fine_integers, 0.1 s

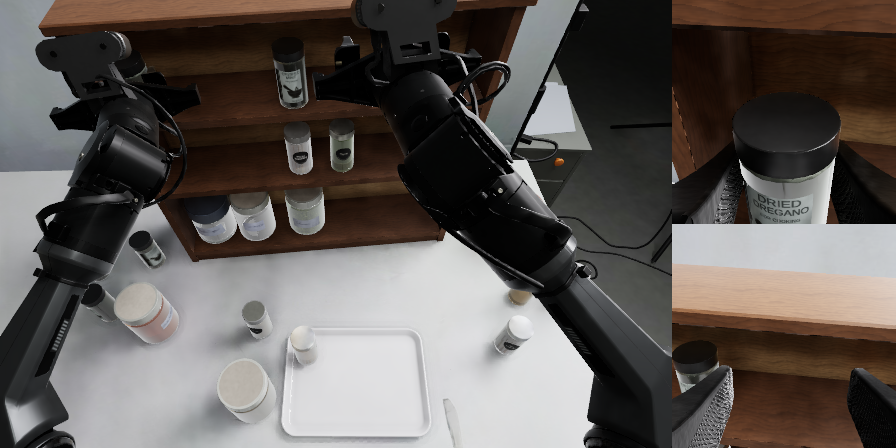R 424 -72 533, 98 11 -14, 12 -99 2, 63. L 483 236 467, 97 19 -17, 19 -98 1, 43. Camera 9 -3 778, 58 -2 -81, -6 -100 -2
42361,-7194,53313,-23205,-1583,-20173,6277,48322,23644,46661,-23063,-2275,-19396,4262

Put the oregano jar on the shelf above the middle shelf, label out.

42368,-7191,53287,-23194,-1613,-20171,6354,50844,23933,46080,-23115,-2171,-19347,0
